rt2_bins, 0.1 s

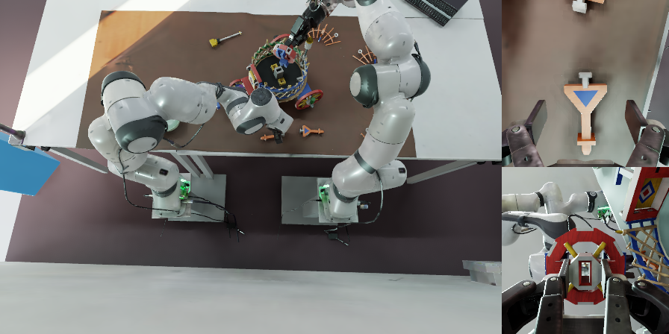R 488 -113 300, -70 63 -33, 20 -28 -94, 35. L 233 -100 53, 4 -26 -96, -98 -19 1, 80. Camera -219 11 1142, 25 1 -97, 3 -100 0

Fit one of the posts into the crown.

0 128 128 128 128 128 128 255 128 128 128 128 128 128 23
